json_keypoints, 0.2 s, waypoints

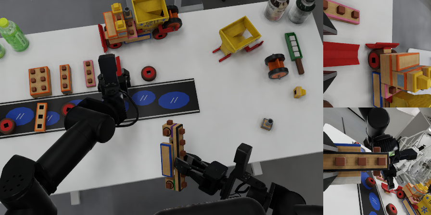R 287 -30 146, 63 73 -24, 41 -59 -70, 31. L 618 132 50, 76 1 -65, 1 -100 0, 58. Camera 140 51 1113, 30 -5 -95, -16 -99 0
{"right": {"points": [211.1, -118.2, 175.0, 276.6, -15.1, 163.6, 297.8, -45.2, 128.0]}, "left": {"points": [527.0, 131.3, 127.7, 618.8, 93.3, 50.0, 617.9, 171.2, 49.9]}}

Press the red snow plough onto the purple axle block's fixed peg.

{"right": {"points": [211.1, -118.3, 175.1, 283.0, -24.3, 152.7, 291.3, -36.1, 138.8]}, "left": {"points": [539.7, 130.2, 118.6, 631.5, 92.0, 40.9, 630.6, 169.9, 40.7]}}
